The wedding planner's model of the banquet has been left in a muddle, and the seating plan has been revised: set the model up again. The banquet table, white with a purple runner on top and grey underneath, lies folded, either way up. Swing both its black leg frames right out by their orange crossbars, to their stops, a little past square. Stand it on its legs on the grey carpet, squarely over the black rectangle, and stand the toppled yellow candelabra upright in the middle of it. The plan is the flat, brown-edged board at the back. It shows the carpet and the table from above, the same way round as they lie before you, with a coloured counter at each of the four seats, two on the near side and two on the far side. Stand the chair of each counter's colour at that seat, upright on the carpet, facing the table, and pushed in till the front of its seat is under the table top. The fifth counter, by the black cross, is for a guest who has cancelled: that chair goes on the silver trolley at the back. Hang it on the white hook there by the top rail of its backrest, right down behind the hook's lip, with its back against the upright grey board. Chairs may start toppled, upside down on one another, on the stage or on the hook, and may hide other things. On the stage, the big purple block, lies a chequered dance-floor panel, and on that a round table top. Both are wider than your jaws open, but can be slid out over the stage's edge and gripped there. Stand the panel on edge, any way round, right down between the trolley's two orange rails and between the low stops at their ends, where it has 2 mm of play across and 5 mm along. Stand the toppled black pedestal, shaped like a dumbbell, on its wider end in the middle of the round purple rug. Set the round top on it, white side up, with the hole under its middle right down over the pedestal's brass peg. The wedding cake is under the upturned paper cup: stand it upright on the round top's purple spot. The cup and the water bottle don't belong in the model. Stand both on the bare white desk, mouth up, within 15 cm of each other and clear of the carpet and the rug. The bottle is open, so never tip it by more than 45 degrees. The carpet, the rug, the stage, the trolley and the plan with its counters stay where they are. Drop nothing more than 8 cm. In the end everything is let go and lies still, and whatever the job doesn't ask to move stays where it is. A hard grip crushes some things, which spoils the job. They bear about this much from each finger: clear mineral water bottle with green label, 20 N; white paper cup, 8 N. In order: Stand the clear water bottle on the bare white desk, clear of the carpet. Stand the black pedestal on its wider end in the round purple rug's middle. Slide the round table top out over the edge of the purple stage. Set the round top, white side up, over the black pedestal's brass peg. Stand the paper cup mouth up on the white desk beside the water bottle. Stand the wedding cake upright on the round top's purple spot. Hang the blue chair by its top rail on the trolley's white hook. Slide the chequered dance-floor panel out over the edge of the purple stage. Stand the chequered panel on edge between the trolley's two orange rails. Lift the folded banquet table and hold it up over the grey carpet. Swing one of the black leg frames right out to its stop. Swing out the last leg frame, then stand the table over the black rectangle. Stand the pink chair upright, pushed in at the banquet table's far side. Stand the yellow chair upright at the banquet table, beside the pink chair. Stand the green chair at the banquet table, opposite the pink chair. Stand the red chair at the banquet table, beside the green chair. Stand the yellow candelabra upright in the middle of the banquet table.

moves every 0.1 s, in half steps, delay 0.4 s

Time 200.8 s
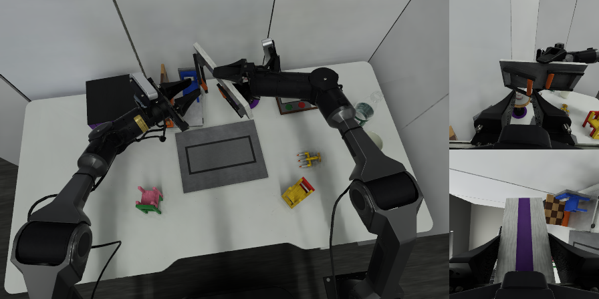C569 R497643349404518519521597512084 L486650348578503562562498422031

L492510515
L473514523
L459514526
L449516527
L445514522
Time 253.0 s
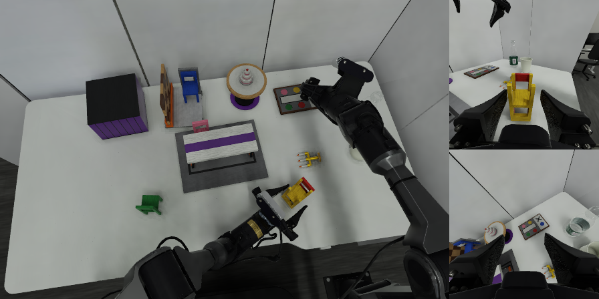C569 R561657351499567574591532473076 L552697291578519560561499421065

L497502506500498502494
L497502506500498502494
L498500504500500502488
L498500504500500500488
L498498502500500500488
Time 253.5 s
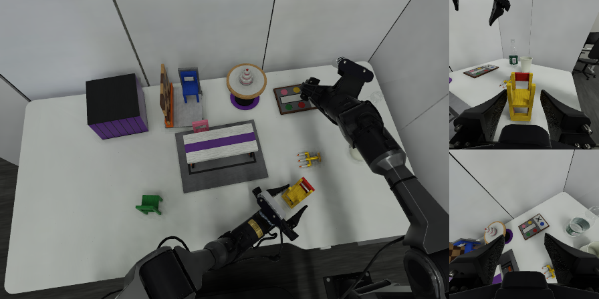C569 R561657351499567574591532473076 L552697291577520560561499421064

L500498500500500500488
L502498498500500500488
L500498498500500500488
L500498498500500500494
L500498500500500500494
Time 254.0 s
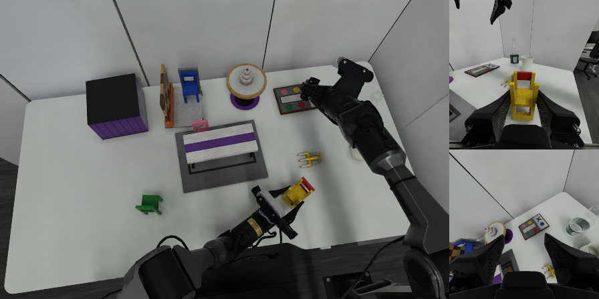C569 R561657351499567574591532473076 L551698292577521561562500422046

L500472500500500500494
L500448500500500500504
L498420498
L498402498
L496432500
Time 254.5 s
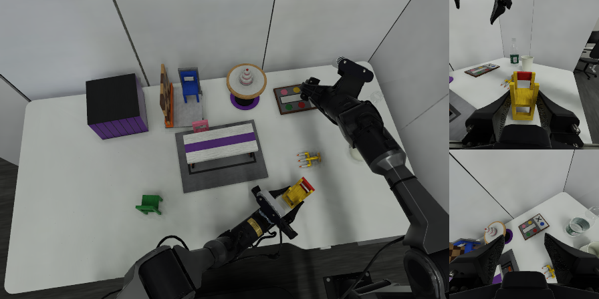C569 R561657351499567574591532473076 L551698292577521561562500422045

L496466500
L498490500
L498496500
L498494500
L498492500
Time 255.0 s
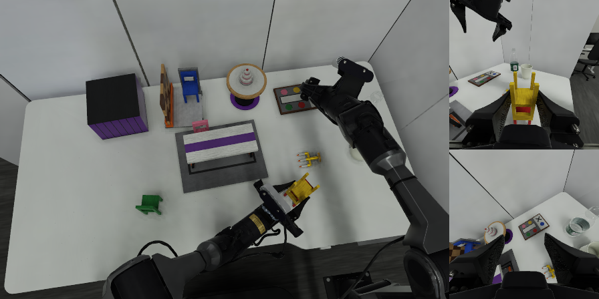C569 R561657351499567574591532473076 L551684292577520560561500421045

L500494498
hold
hold
hold
R504496498507490491500
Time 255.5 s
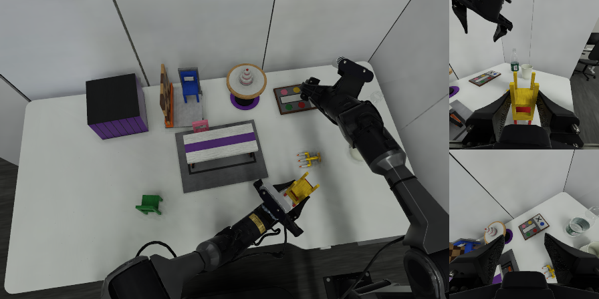C569 R561657351499567574591532473076 L551683292577521561562500421045

R508492497516480482500
R511490491521474474500
R511486487523470470500
R508486483524470468500 L488482521494492499500
R506486481524468468500 L477460542488486497500
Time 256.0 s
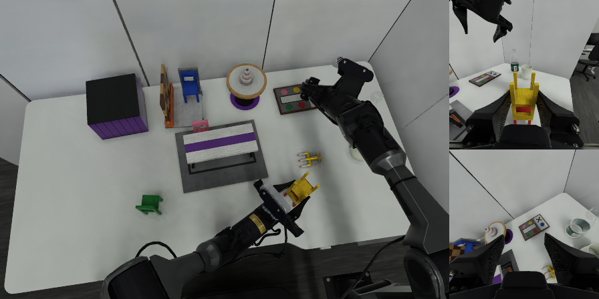C569 R561657352498566575592531475076 L551683292577521561562500421045

R502490484517478478500 L480464538488486497500
R500492482517478478500 L472464553483480494500
R496492479517476478500 L463470564477476493500
R498494482514480481500 L468478557479480494500
R494494477516478480500 L461480558475478493500
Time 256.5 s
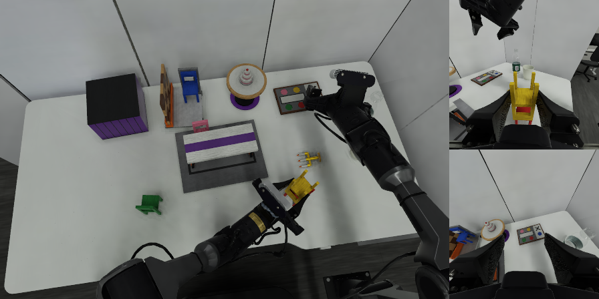C569 R563655350494555583599516497076 L550680294575523562564497423045

R493494471519474476500 L459484558469476491500
R488496462521470472500 L453490557463474490500
R484496460521468470500 L449494557459474487500
R479498455523468470500 L452500549457476487500
R477500453523468472500 L455502543457478485500
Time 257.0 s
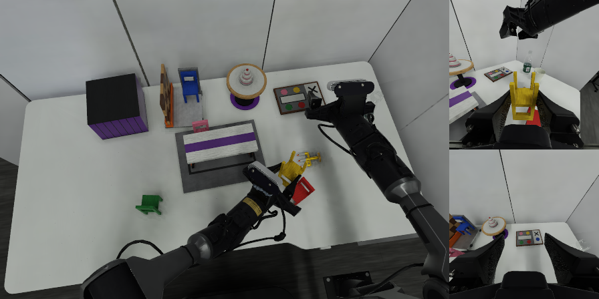C569 R563654347488548587599505511076 L544676302567529568573487433045

R475502449525468475500 L460504536457480485500
R476502445523468476500 L462506530456482483500
R470502440525466475500 L467506523456484483500
R469504436523464474500 L470506517456484483500
R465508432525464477494 L475506511456486481500
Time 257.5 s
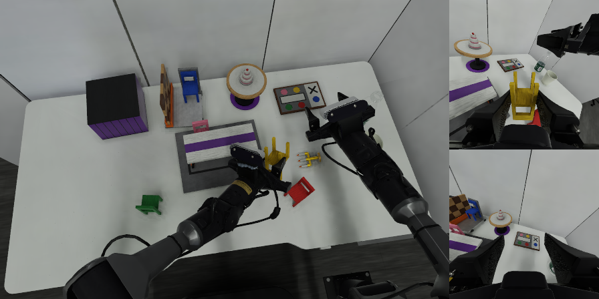C569 R559654339476537589592481533076 L534676312557545569582465455045

R464510428525464477494 L479504508456488481500
R460512423524464479492 L483502504456490481500
R461512419524464479495 L484500500456490479500
R459512415524464481500 L486498496458494481500
R459514411524464483500 L489498493460496480500
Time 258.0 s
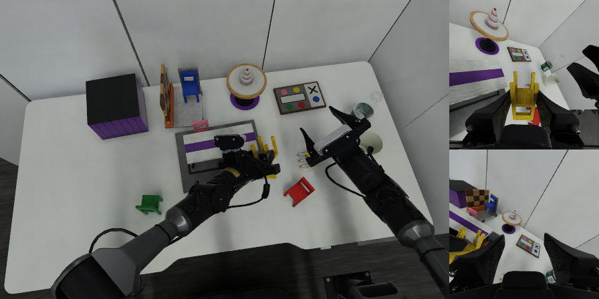C569 R554654327460528587578461549073 L528678314556558559580445478045

R471510434517474490500 L494494495472496483500
R471510434517474492500 L496492496472498483500
R468512428519472492500 L497490494472498481500
R471512434517476492500 L496490496476500483500
R470514428517476492500 L497492494474500483500
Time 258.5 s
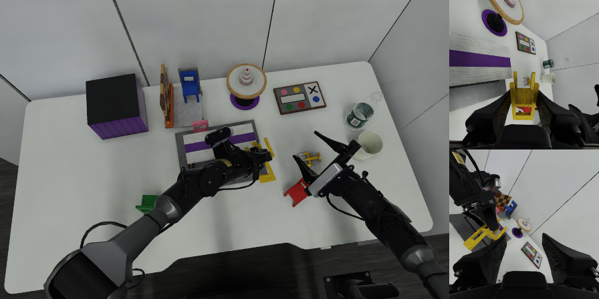C569 R546656311443520579559443557067 L526679312561566544573432501045

R468514422519474494500 L499488492472500483500
R472512426517476494500 L499490492474500483500
R463512438517476496500 L499490492472500481500
R457510449512480497500 L499492492472500481500
R456512457510482499500 L499492492474502481500
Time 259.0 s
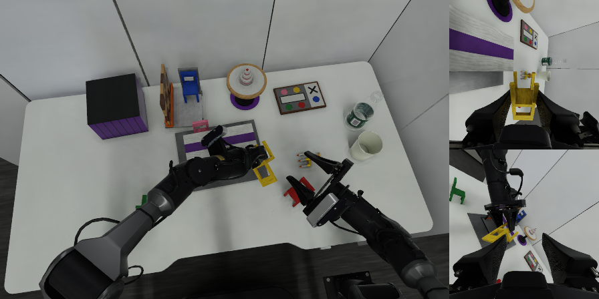C569 R541658299431514571546433558067 L526677309568566533565426515045

R471512471506488501500 L501496494479502488500
R486510484 L501494490476502483500
R493510489 L499492488468504478500
R497510492 L498488486463504474500
R497510492 L497488488465504474500
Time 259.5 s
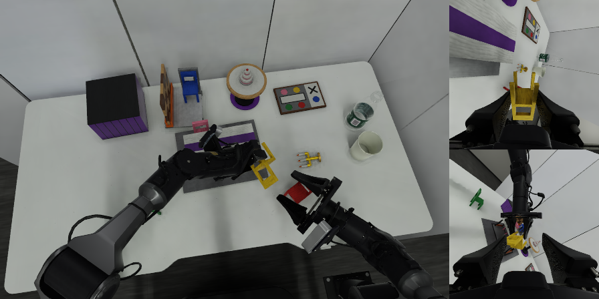C569 R534658288421508561535424555067 L526674307575562523556422528045

R497510492 L497488490470502479500
R499510492 L497488492472502479500
R499508494 L497488492474504479500
R498504496 L495490491472504479500
L497494494478504483500
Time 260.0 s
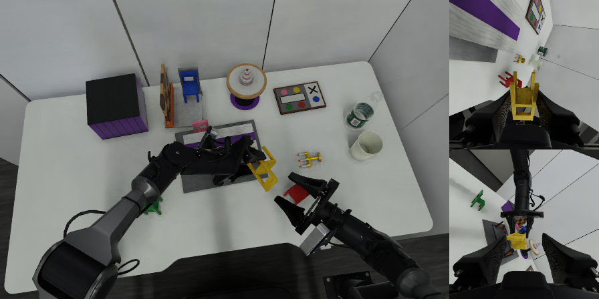C569 R533659288421507560534423554067 L525671304583554511545422542045

L498498498485502490500
L498502500490502495500
L498504502494502497500
L498504502494502497500
L498504502494500497500
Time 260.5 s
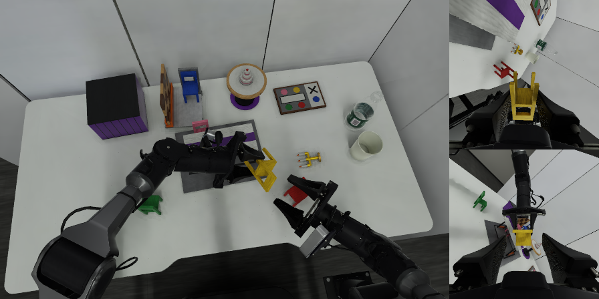C569 R532660287420508560534424556067 L525667302589545503537423553045

hold
hold
hold
hold
hold
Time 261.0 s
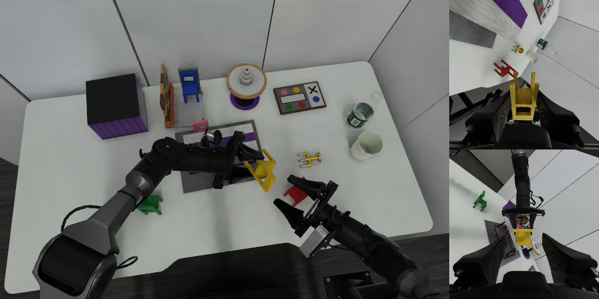C569 R532660287420508560534424556067 L524667302590544502536424555045

hold
R487502511
R474504519
R473504523
R477500528
R479496526
R481496522
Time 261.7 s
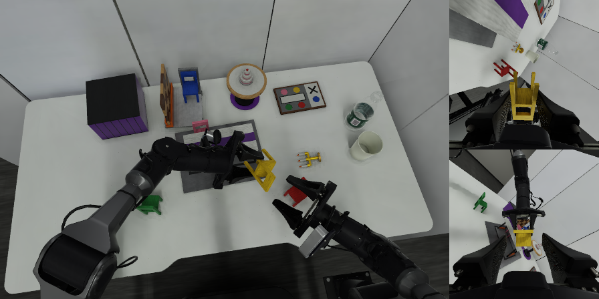C569 R531660287420507559535426557067 L524668302590543501535425555045

R484496520
R488496517
R488494515
R486496517
R484496516504502498500
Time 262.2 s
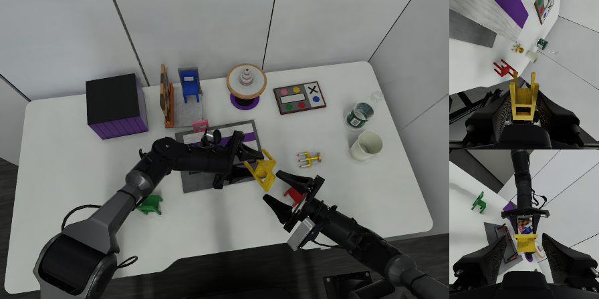C569 R527662290420509559535426558067 L524667302590543501535425555045

R488496515
R495494511
R497494510
R497492508
R497492508
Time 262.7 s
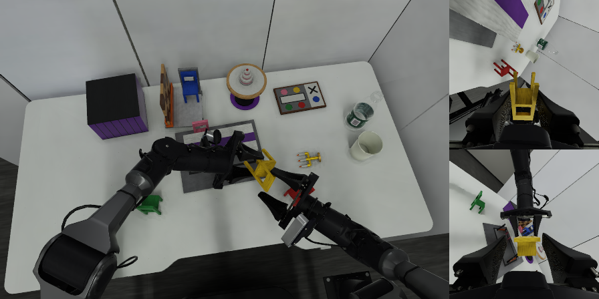C569 R524662292420509559535426558067 L524667302590543501535425555045

R497492508
R497494506
R500498502502500498494
R500500500500500500494
R500500500500500500488
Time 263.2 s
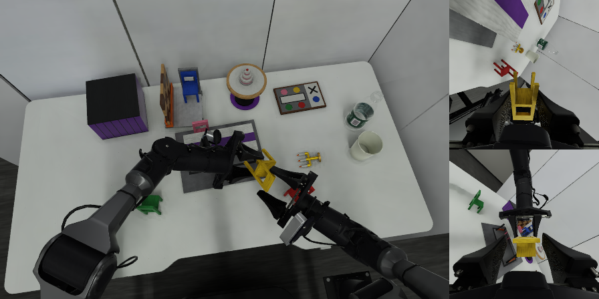C569 R523662293421509560535426557067 L524667302590543501535425555045

R500500500500500500488
R500500500500500500488
R500500500500500500488
R500500500500500500488
R500500500500500500488
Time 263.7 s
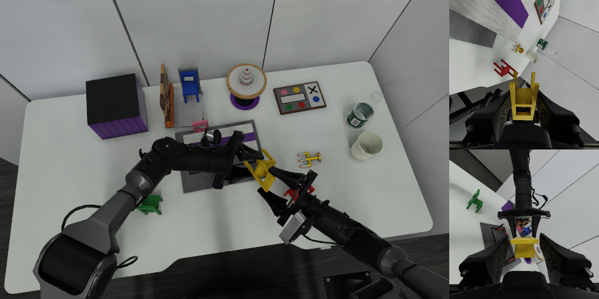C569 R523662293421508560535425556058 L524667302590543501535425555045

R500500500500500500494
R500500500500500500494
R500500500500500500494
R500500500500500500504
hold
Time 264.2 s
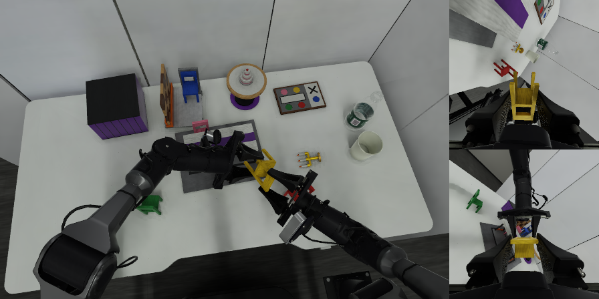C569 R523662293421508560535425556046 L524668302590543501535425555045

hold
L500500500500500500520
L502500500500500500520
L500500500500500500513
hold
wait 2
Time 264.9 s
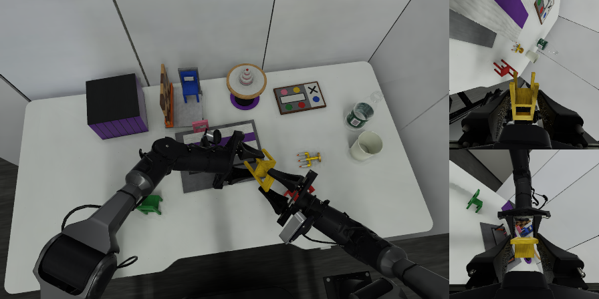C569 R523662293421508560535425556046 L524667302590543501535425555052

hold
L480494498
L462484498
L438474495
L427468488
R495502530492504499500 L423478488505504511500
R489504559486510496500 L425490488510504517500
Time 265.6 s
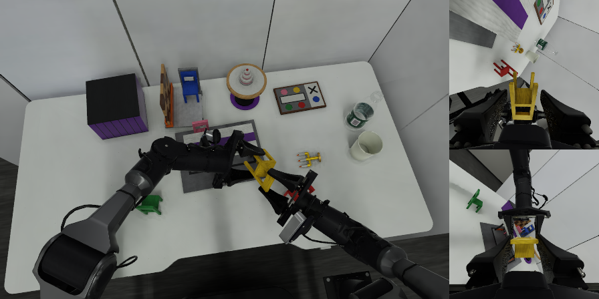C569 R523662293421508561535425556046 L523667303590543502535425556065

R489504561484510496500 L441498489508504517500
R489504567480514498500 L449508492512502521500
R488502573478516500500 L450512497514502524500
R487500583476518499500 L446516498517502528500
R489496585476520501500 L443518504519500530500
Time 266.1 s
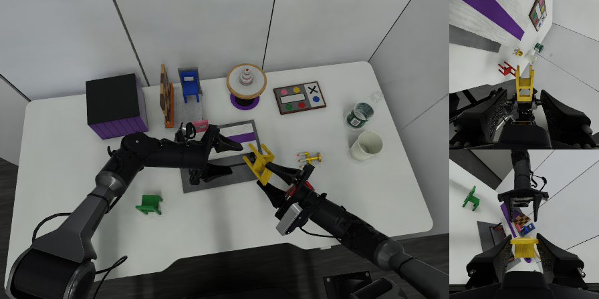C569 R522662299422512562535426558046 L510661304589546504537424553065

R490494587475522503500 L441518508519500532500
R491492583475522503500 L443518508519500530500
R491488583475524505500 L439518509521498532500
R489482581475526507500 L436516511523498533500
R492482570477524508500 L443514510521498530500
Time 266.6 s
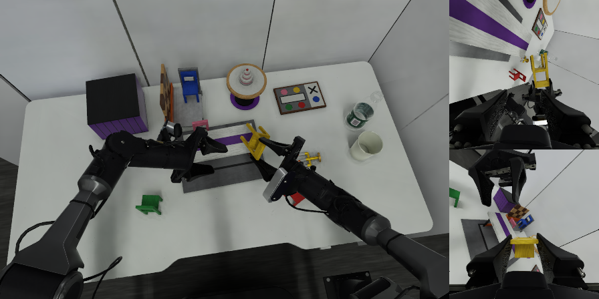C569 R519662315430522568540434563046 L500663304581558508549425545065

R492478570477526510500 L438516511523500533500
R492472572475528511500 L432518513524500535500
R494478554479522510500 L443516510521500528500
R494474552478524514500 L436516511523500533500
R492470555476526515500 L430516512526500537500
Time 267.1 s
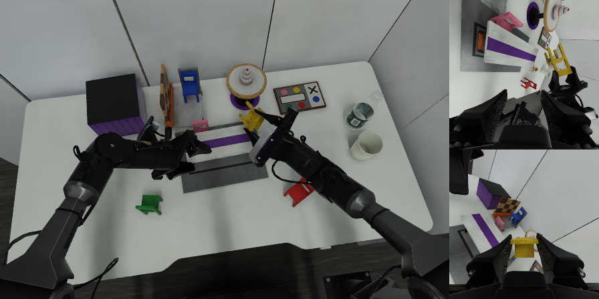C569 R517659332441531575552444565046 L489666305569571516562431536065

R489464559472532519500 L420516515530500541500
R490462555472532519500 L414516517531500544500
R491470545470534519500 L438512513523502531500
R491478541470532517500 L463506508514502520500
R490490533470530517500 L483504504507502511500
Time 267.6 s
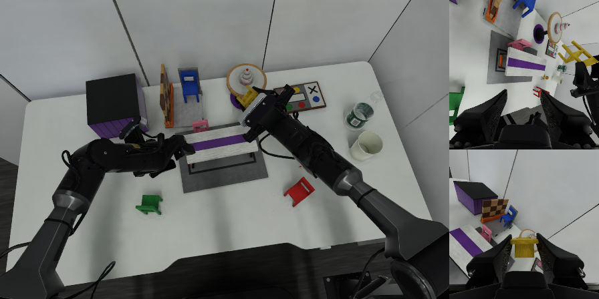C569 R515654345452539579567459561046 L477669308553580527576441527065

R487500529468530517500 L490502501505500507500
R483518522466530516500 L492500501506500505500
R484530518464530514500 L494500501506500505500
R483550512462528512500 L496500500
R483564506461528508500 L496502500
